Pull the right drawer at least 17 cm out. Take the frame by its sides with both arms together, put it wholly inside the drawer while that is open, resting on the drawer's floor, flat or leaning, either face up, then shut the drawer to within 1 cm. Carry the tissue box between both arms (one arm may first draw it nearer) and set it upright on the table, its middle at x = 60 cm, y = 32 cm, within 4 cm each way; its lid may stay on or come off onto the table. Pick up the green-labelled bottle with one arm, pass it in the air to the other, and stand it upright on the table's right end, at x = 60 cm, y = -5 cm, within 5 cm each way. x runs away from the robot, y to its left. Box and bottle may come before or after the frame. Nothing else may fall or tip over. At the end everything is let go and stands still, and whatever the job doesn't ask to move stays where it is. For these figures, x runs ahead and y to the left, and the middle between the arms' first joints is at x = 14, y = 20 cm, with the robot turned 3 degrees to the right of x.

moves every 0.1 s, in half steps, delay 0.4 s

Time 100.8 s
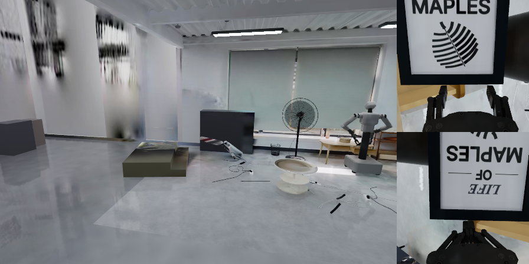C512 R999791999459577451514559580000e999690999 L999790999518577439480442421063e999698999

R473538499501498506500 L526532487499500494500
R474538503503500506500e477514522 L527532491501500494500
R475536506505500505500e477512522 L528532495503500493500
R476530516513498504500 L531528501513500492500
R475526521521498502500 L529524505519500491500
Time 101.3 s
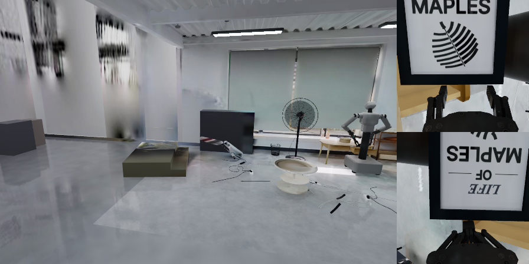C512 R999799999459577451514558580000e999693999 L999798999518577439481442421063e999700999

R474522515525498502500 L531518503520500488500e492502489
R472520515527498503500 L529516505522500488500
R470518511527498503500 L526514499524502488500
R469516509527498503500 L528514497524502488500
R469518507525498504500 L527516493522502488500
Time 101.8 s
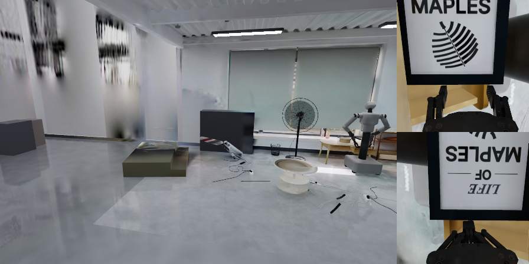C512 R999810999462585463516545588000e999695999 L999809999520585451480454413063e999702999

R469520507525498504500 L527518493522502488500
R467528506525498502500 L527526491522502488500
R466534504525498502500 L526532487522502488500
R465534500521498504500 L526534483516500489500
R467530496515498505500 L529526481510500490500
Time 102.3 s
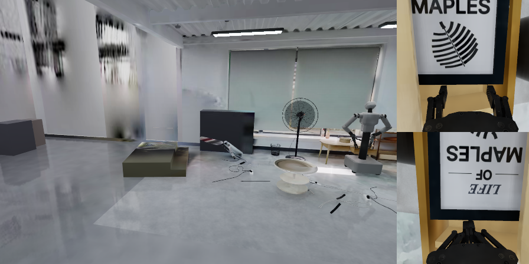C512 R999818999467593484517522596000e999696999 L999816999524593473478478405063e999703999

R467524500511498504500 L530520485509502492500
R467510500505498505500 L530508487503502493500
R467506500503498508500 L530504485501502492500
R468508504505498507500 L530504489503502491500
R468508502505498505500 L530504487501502494500
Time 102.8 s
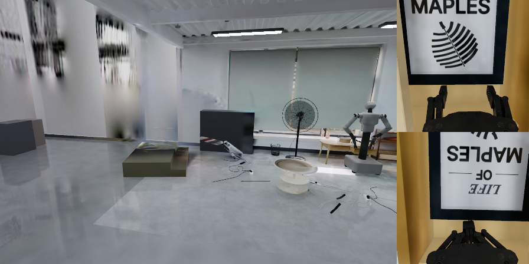C512 R999827999470595500517505598000e999698999 L999826999527596489478495403063e999705999

R468504502505498505500 L530502487501502494500
R468504504505498507500 L530502489501502492500
R468504502503498508500 L530502487501502492500
R468504504503498506500 L530500487501502494500
R468502504503498506500 L530500487501502494500
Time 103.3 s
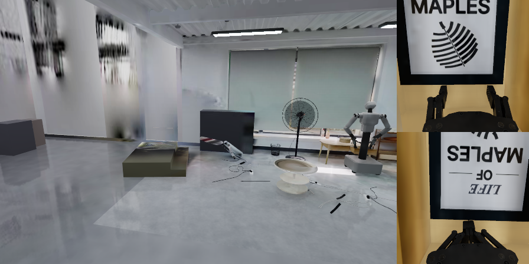C512 R999831999471596503517502599000e999700999 L999829999528596492477498403063e999707999

R468498504503498508500 L530496489499502494500
R468494504501498508500 L530492487499502494500
R468494504501498508500 L530490489499502492500
R468494504501498506500 L530490489499502492500
R467492506501498506500 L529490489497500494500
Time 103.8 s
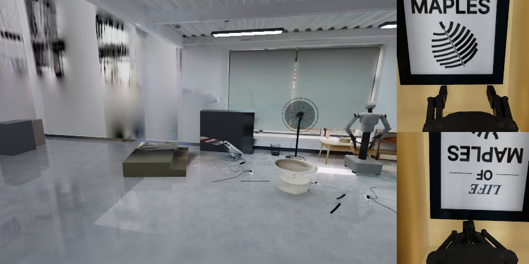C512 R999833999471596504516500599000e999701999 L999832999528596494477500403063e999707999

R465492506503498508500 L529490489497500494500
R467492506503498508500 L529490491499502494500
R468492506501498508500 L529490491499502494500
R468492504501498508500 L531490491499502494500
R468492506501498508500 L531490491499502492500
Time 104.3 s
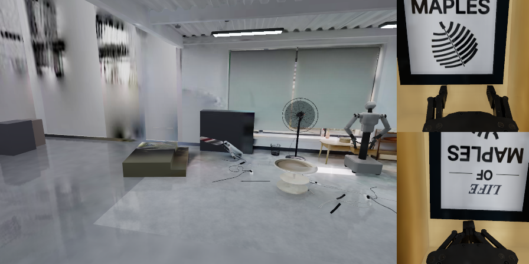C512 R999833999471596504516500599000e999701999 L999832999529596493477500403063e999707999

R468492506501500508500 L531488491499502492500
R474494504501500508500 L525492492499502494500
R478498504501498508500 L517496493499500494500
R486500502501498506500 L511498494499500494500
R492500501 L504500497
